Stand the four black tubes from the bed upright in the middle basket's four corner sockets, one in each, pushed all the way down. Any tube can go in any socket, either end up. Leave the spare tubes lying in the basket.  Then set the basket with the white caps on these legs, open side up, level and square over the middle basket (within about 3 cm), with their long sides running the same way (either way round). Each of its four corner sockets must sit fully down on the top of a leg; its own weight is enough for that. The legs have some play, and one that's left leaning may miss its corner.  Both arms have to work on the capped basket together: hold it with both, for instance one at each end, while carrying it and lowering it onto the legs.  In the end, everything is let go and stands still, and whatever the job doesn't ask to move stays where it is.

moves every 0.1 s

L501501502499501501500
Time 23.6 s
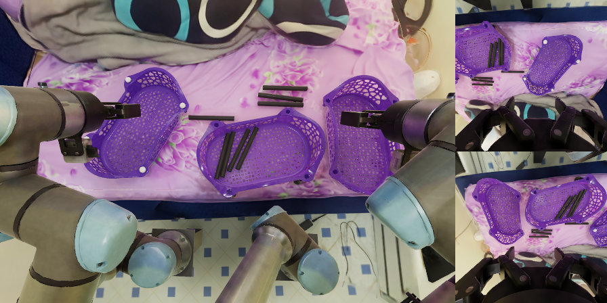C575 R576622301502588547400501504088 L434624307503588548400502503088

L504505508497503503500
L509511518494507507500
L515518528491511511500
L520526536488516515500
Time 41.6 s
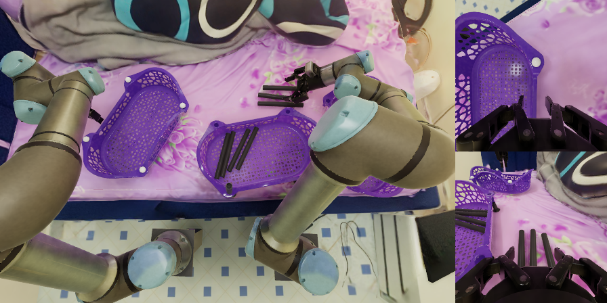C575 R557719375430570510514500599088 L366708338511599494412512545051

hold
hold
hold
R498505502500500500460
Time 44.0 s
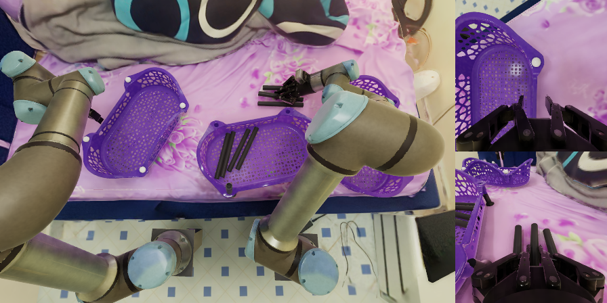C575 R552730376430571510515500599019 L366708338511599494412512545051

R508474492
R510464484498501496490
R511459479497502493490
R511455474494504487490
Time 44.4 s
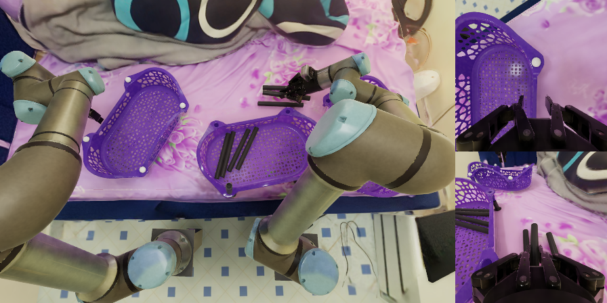C575 R555718370434575509516502599019 L366708338511599494412512545051

R510455473493505484490
R509456472491506481490
R508457471491507481490
R508458470491507481490
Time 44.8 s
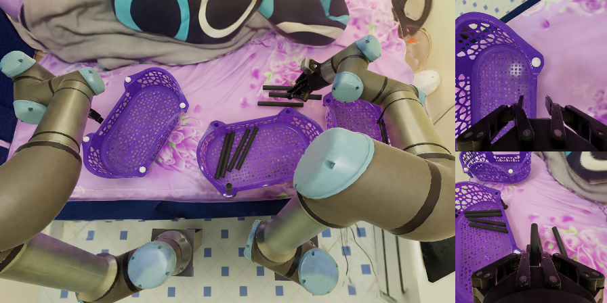C575 R559704361451587505524508597019 L366708338511599494412512545051

R507458469491506482490
R507458469491506482490
R507458469491506481490
R507457469492507481490
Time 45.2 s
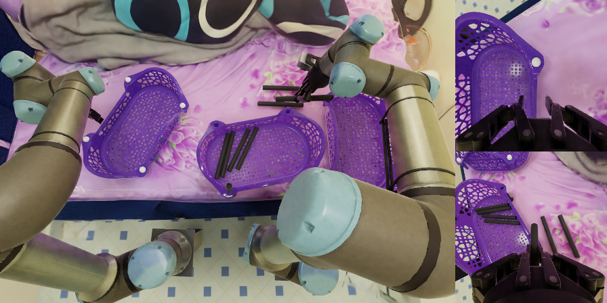C575 R561687348476597496535512593019 L366708338511599494412512545051

R507458469492506481490
R506458468491506482490
R506458468491506481490
R504473480495504488490
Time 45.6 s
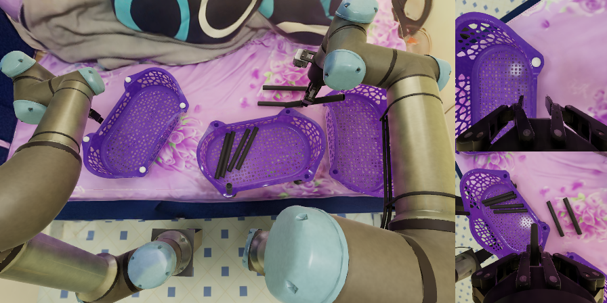C575 R564672336498599486545513588019 L366708338511599494412512545051

R502488492498502495490
hold
hold
hold
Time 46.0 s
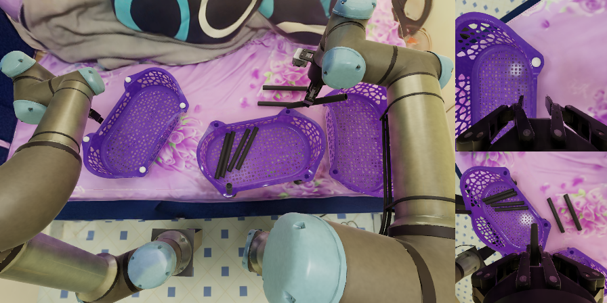C575 R564671335500599485546513588019 L366708338511599494412512545051

hold
R500503494499501498490
R501513476494504494490
R503525450488508487490
R506532428484511480490
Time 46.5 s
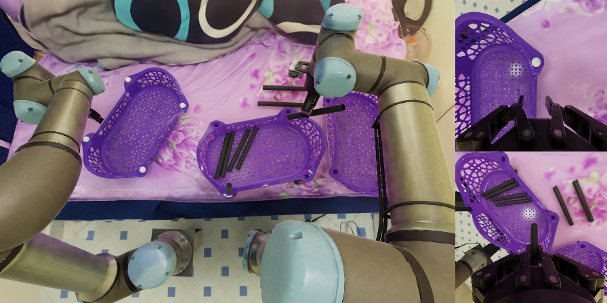C575 R565677324509596475554516583019 L366708338511599494412512545051

R509532415483511474490
R513529411484509471490
R515522415486507470490
R516516426490504472490
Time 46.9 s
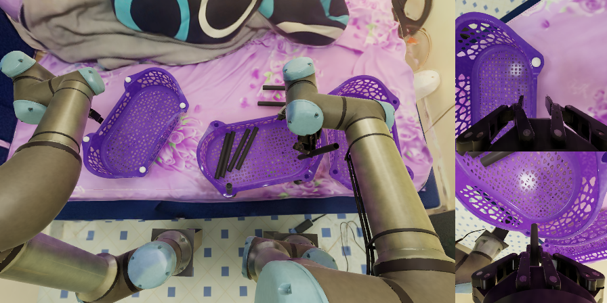C575 R569687292538581455568509573019 L366708338511599494412512545051

R514509443493502477490
R510505464496500485490
R505501484498500493490
R501500496
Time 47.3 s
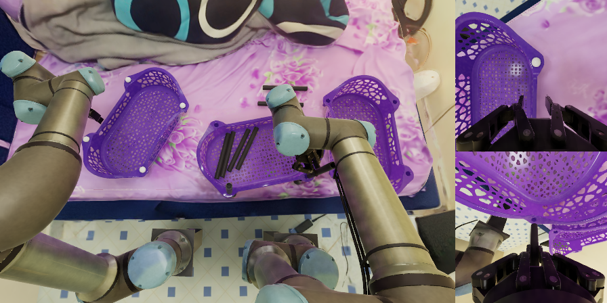C575 R573689280551571451569501572019 L366708338511599494412512545051

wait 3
R500503501
R499507501
R499510501
R499510500
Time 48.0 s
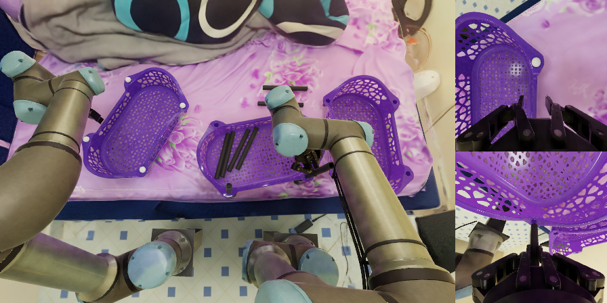C575 R572691281551571451569501572019 L366708338511599494412512545051

R500509500
R500509500
R500508500
R500508499
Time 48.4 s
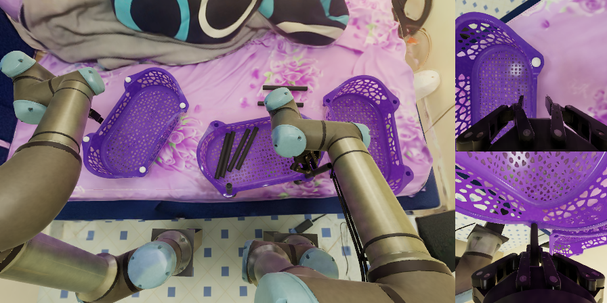C575 R572694281551571451569501572019 L366708338511599494412512545051

R500507499
R500506499
R500505500
R500505500
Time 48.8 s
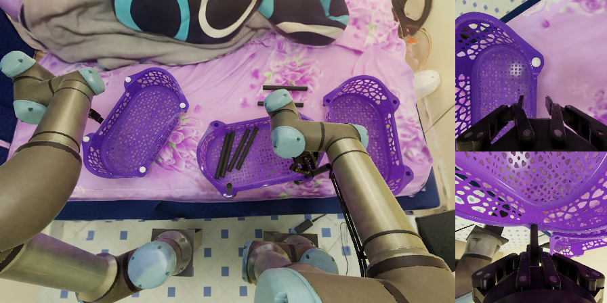C575 R572696281551571451569501572019 L366708338511599494412512545051

R500505500
R500505499
R500504499
R500504499
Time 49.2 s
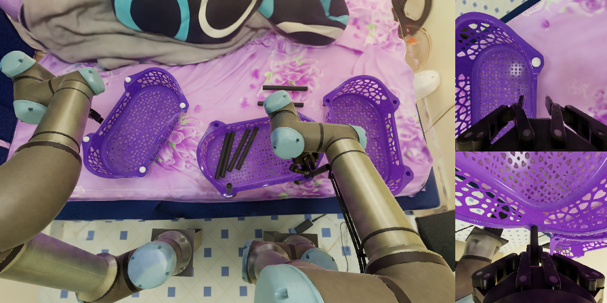C575 R572697281551571451569501572019 L366708338511599494412512545051

R500503500
R500504500
R500503500
R500504499
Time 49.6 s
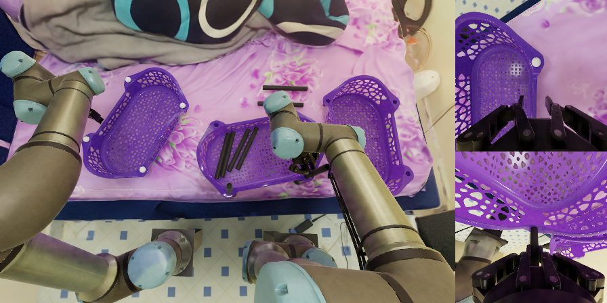C575 R572698281551571451569501572019 L366708338511599494412512545051

R500503499
R500504499
R500503500
R500504500
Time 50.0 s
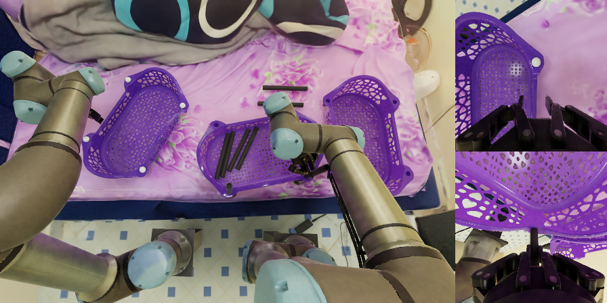C575 R572699281551571451569501572019 L366708338511599494412512545051

R500503500
R500502499
hold
hold
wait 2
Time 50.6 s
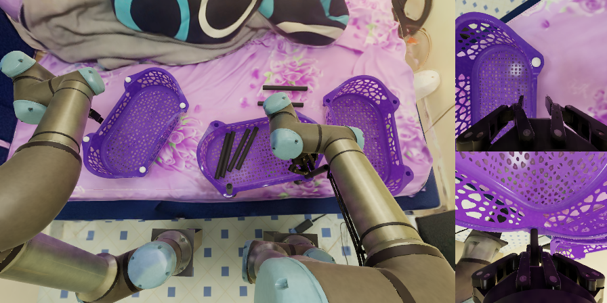C575 R572700281551571451569501572019 L366708338511599494412512545051

R500500499500500501531
R500500499500500501531
R499500499500500501531
R500499500500500500520
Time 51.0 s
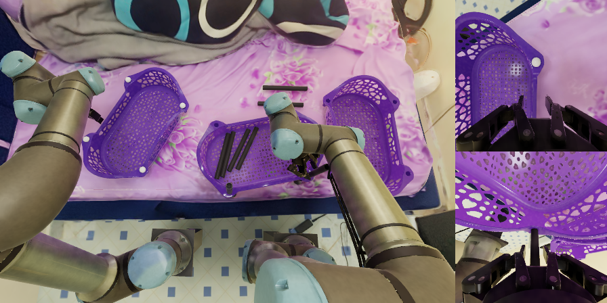C575 R572700280550571451569501572046 L366708338511599494412512545051

R493490507500500500508
R486481514
R479471521
R478467521
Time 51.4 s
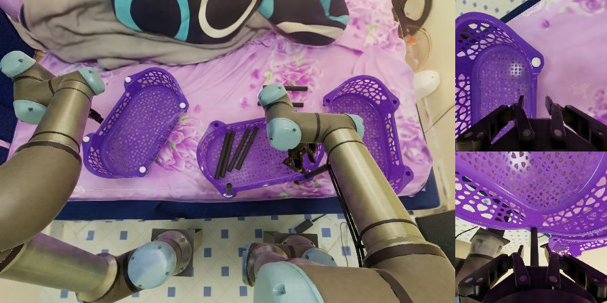C575 R567692286550571451569501572050 L366708338511599494412512545051

R478463522
R479462520
R481461518
R483460516
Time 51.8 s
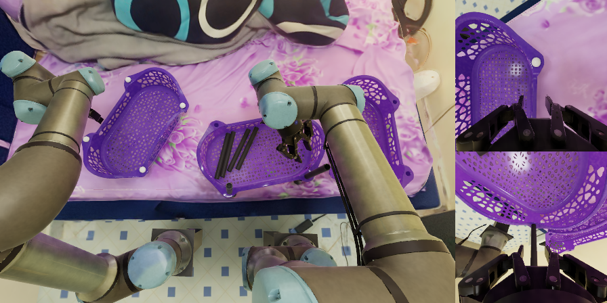C575 R560678293550571451569501572050 L366708338511599494412512545051

R490475510
R496490504
hold
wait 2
R499502502499500501500
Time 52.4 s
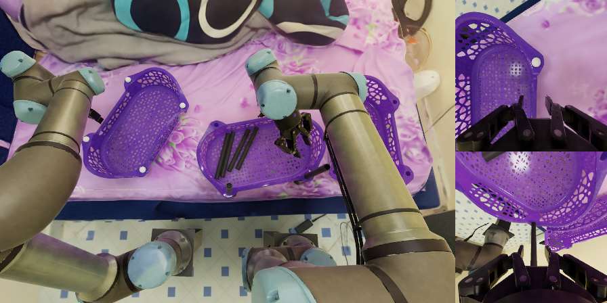C575 R558673295550571451569502572050 L366708338511599494412512545051

R498506506499500504500
R495511513498500509500
R493517521498500514500
R490523529498500519500
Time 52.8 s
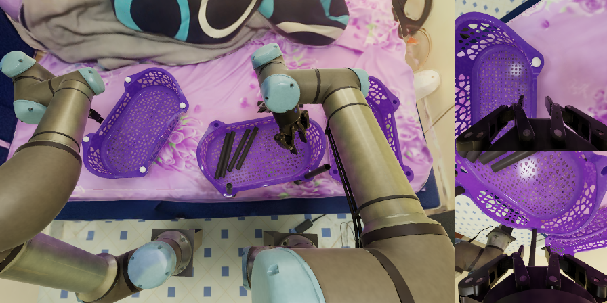C575 R556678300541576449568512572050 L366708338511599494412512545051

R489528536498500523500
R489532544499499526500
R490534551502497528500
R491536558505496530500
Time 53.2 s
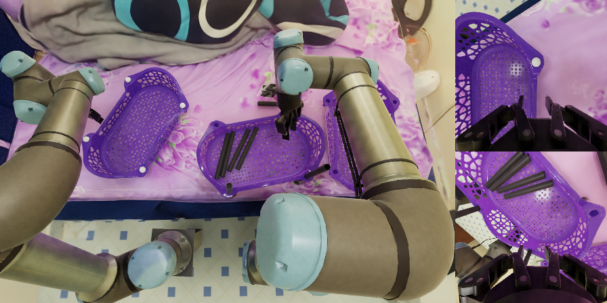C575 R552690316515585450559534574050 L366708338511599494412512545051

R493536563508494531500
R497536569510493532500
R502535572513492531500
R507533574516492530500
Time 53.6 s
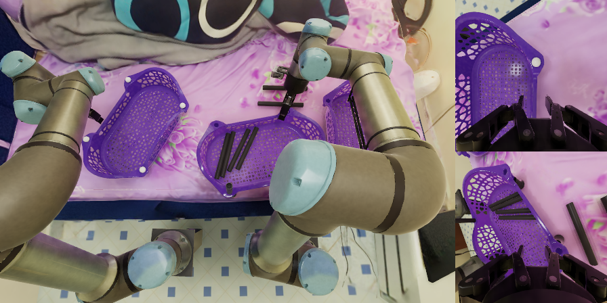C575 R551703341483591462536542583050 L366708338511599494412512545051

R511530573519492527500
R515527570521491525500
R518523566522491522500
R521520561522492519500
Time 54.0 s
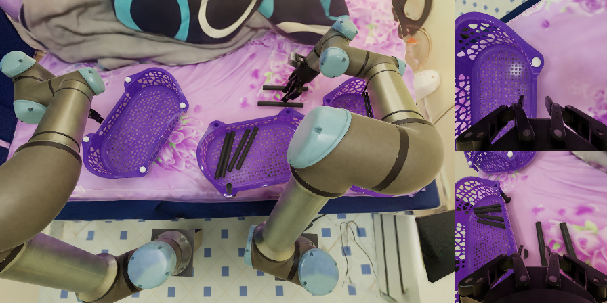C575 R557713367457589483515526595050 L366708338511599494412512545051

R522516554521493516500
R521513546519494512500
R519510536516495509500
R515507527512497506500
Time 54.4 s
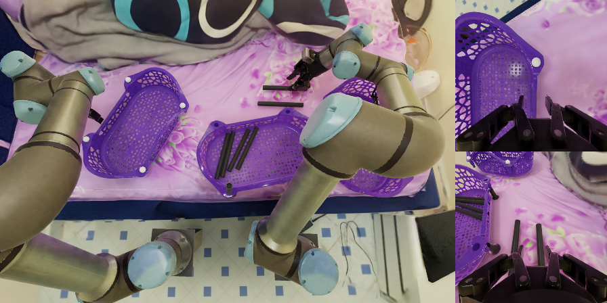C575 R564718383445583499505505600050 L366708338511599494412512545051

R510504516507498504500
R504501507503499502500
R501500502
hold
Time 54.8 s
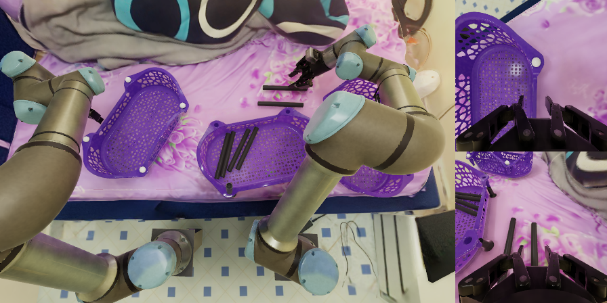C575 R565719386443582502504500600050 L366708338511599494412512545051

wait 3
R499506500
R498512501
R496516501
R495516501
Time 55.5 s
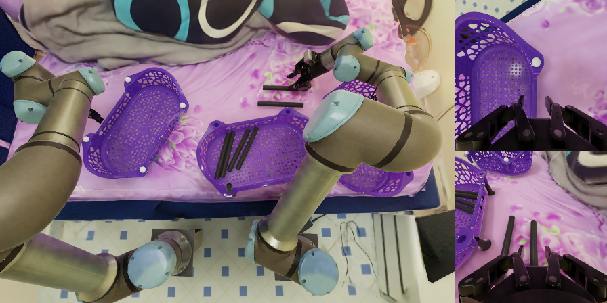C575 R565722386443582502504500600050 L366708338511599494412512545051

R495516500
R495516500
R494516500
R494514500
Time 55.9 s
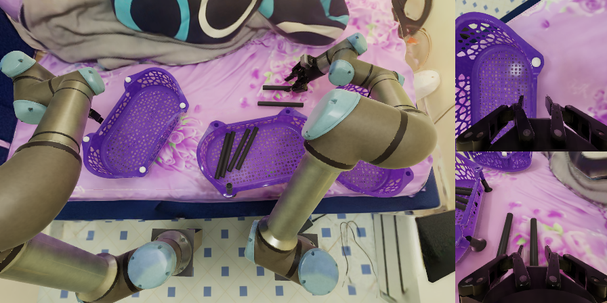C575 R563728386443582502504500600050 L366708338511599494412512545051

R495513500
R496512500
R497510500
R497507500
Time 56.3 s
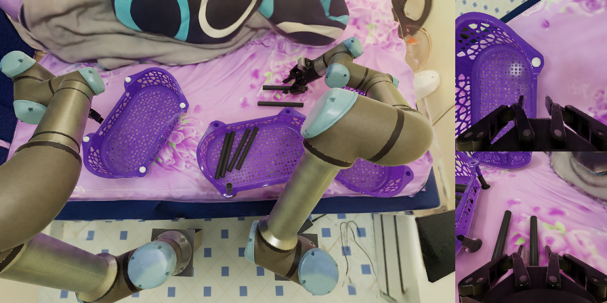C575 R562732386443582502504500600050 L366708338511599494412512545051

R498504499500500500460
R498503499500500500460
R499502499500500500460
R499501500500500500469
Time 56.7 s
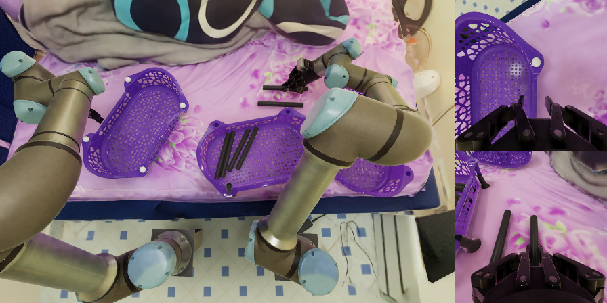C575 R562733386443582502504500600020 L366708338511599494412512545051

R499501500500500500481
R499501500500500500481
R500496499500500500481
R501491499
R500479496
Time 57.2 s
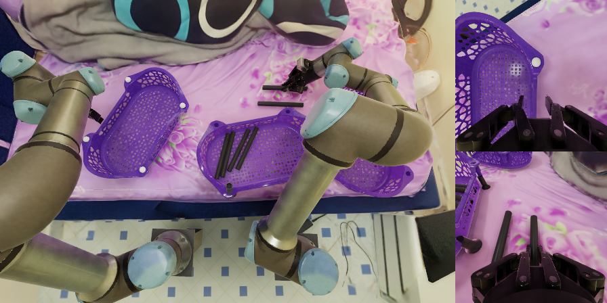C575 R561731386442582502504501600020 L366708338511599494412512545051

R499470496
R493457491499501496490
R487450488498502492490
R481445484496504486490
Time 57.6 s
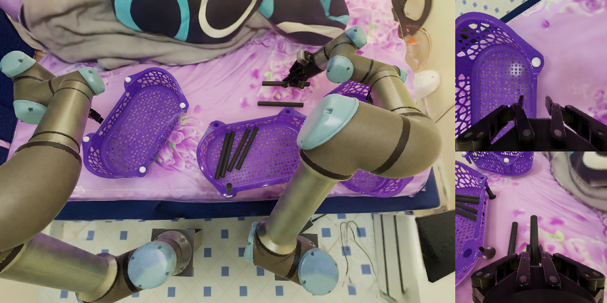C575 R559719383446584501505502600020 L366708338511599494412512545051

R479447483495505482490
R476449481494506480490
R475449481494505480490
R474450481494505480490
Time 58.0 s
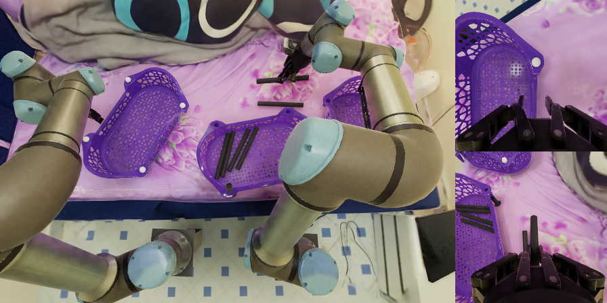C575 R549698375470595497513508599020 L366708338511599494412512545051

R474450482495505479490
R472450481495505479490
R472450480495505480490
R471450480494505480490
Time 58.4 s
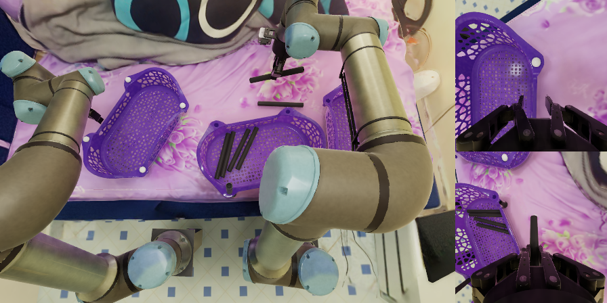C575 R539681368495599490522510597020 L366708338511599494412512545051

R472451480494506480490
R482469488497504487490
R493486495499502495490
hold
